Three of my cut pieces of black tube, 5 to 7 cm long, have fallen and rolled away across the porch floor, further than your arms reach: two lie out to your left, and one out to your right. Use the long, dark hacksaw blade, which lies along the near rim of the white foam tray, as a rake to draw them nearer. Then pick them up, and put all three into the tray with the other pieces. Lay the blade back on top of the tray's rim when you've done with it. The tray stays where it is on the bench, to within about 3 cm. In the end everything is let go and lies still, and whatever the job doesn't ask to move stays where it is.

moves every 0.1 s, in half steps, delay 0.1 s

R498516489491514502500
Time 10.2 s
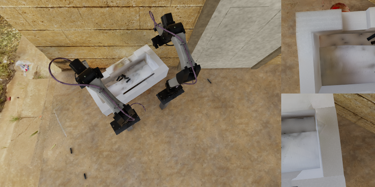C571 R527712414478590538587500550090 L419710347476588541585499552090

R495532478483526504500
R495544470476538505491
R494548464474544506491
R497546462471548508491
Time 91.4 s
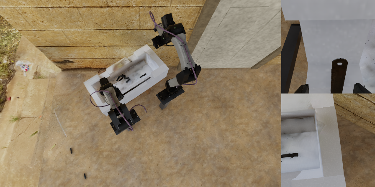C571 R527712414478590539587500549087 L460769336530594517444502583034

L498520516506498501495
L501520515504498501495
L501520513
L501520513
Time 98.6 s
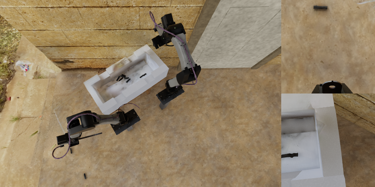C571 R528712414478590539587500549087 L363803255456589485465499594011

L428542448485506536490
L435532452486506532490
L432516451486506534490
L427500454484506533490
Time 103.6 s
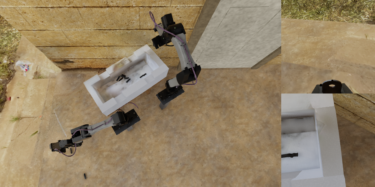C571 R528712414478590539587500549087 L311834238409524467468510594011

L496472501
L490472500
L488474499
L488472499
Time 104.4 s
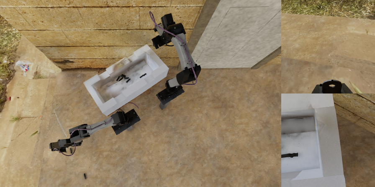C571 R528712414478590539587500549087 L311832239410527466467510594011

L497490497
hold
hold
hold
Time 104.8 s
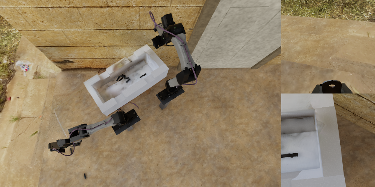C571 R528712414478590539587500549087 L311831238410526465467511594011

L513508505500500498490
L525516508501500496490
L532518512501500494490
L532508512501500496490
L534502512501500494490
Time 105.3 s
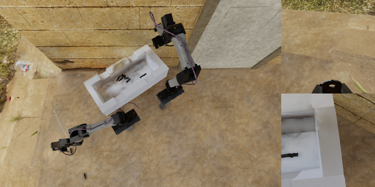C571 R528712414478590539587500549087 L316834240411530465467511594011

L542502514501500494490
L549502518502500492490
L559504520504500491490
L565508522505500489490
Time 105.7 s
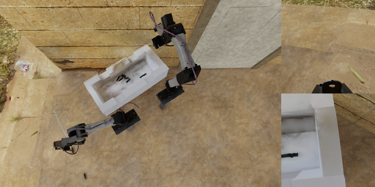C571 R528712414478590539587500549087 L323833243413535466468511594011

L564508524505502489490
L564510524505502489490
L566510524504500491490
L568512525504500491490
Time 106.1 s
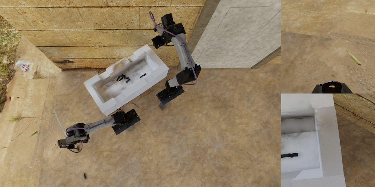C571 R528712414478590539587500549087 L333832246415540467468511594011

L572516525505500489490
L576524526506502485490
L576526526506502485490
L564508524504500493490
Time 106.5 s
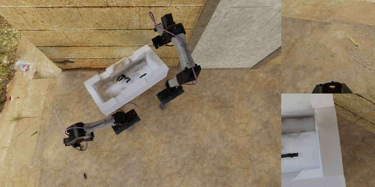C571 R528712414478590539587500549087 L345834250418547468469511594011

L562508523504500493490
L564508524504500493490
L564508524504500491490
L560500523504500491490
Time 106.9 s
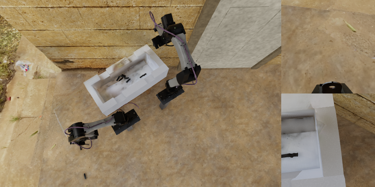C571 R528712414478590539587500549087 L356834253420551468469511595011

L553492519504500493490
L531464509
L507434498502500500490
L497408470508492494490
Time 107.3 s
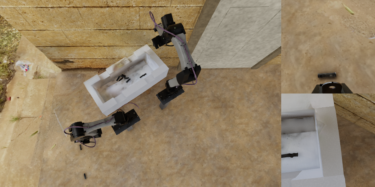C571 R528712414478590539587500549087 L363831256423557470470511595011

L501404451515486481490
L521422437524480469490
L542448434531476458490
L561478443537476447490
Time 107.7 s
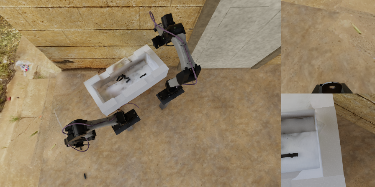C571 R528712414478590539587500549087 L359807245427558464461508592011

L570494455543478440490
L566490456545480441490
L564480458546480443490
L565474460546478443490
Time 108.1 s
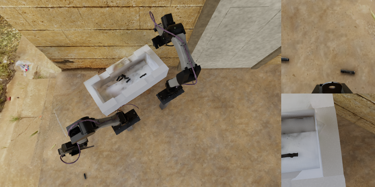C571 R528712414478590539587500549087 L364797232446576465451505587011

L568472463546478443490
L562494490540484454490
L556514513531492466490
L548532532524498475490
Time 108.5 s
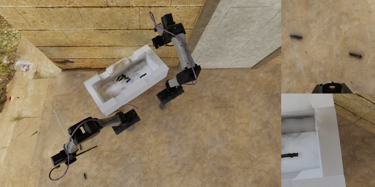C571 R528712414478590539587500549087 L368790224463588471443503582011

L533528526518500484490
L516518518513500491490
L509514513510500494490
L504510509507500498490
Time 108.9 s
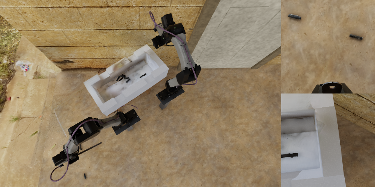C571 R528712414478590539587500549087 L372792227469592477443502582011

L500506502
L498504500
L497504497
L499506498
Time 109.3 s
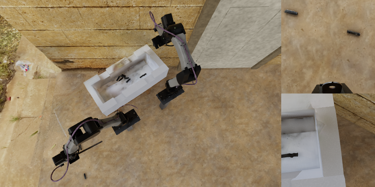C571 R528712414478590539587500549087 L372792228469593479443500582011

L500506498
L500508498
L500506498
L500506498
hold
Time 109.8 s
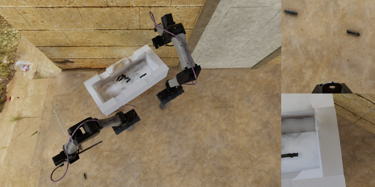C571 R528712414478590539587500549087 L372793228470593479443500582011

hold
hold
hold
hold
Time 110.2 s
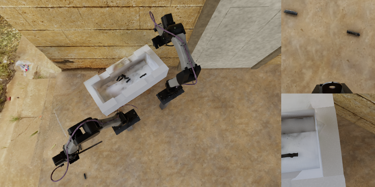C571 R528712414478590539587500549087 L372793228469593479443500582011

hold
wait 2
L473508508494502509490
L443514515487506521490
L441516517484508523490
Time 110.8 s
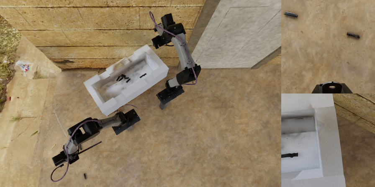C571 R528712414478590539587500549087 L369794227465591476443500582011

L430522526481510526490
L422522527478512532490
L432516519481508528490
L430518518478508532490
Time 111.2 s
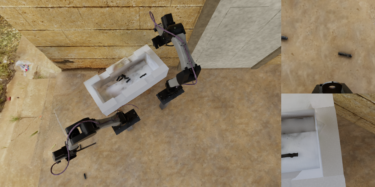C571 R528712414478590539587500549087 L359799232453584473449499586011

L424516515475508537490
L436512511478506532490
L434520517476508533490
L430520518475510537490
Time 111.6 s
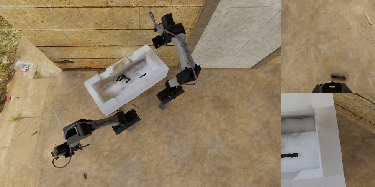C571 R528712414478590539587500549087 L350805235441575469453500588011

L439516512475508535490
L437520516475508535490
L425512511472510541490
L424500507472508541490
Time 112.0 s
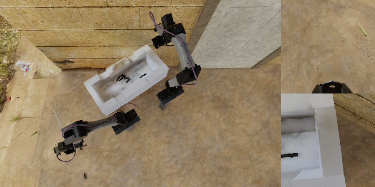C571 R528712414478590539587500549087 L343815238431564466457501590011

L427508511472510541490
L431512514472510541490
L434510511472510539490
L441518515473510537490
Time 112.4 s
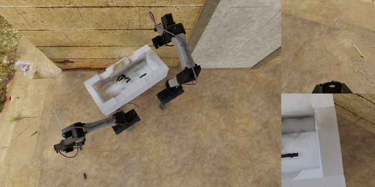C571 R528712414478590539587500549087 L334823240420549465461503592011

L445516514475508535490
L448512512475508535490
L460508513478506530490
L478500515483506521490
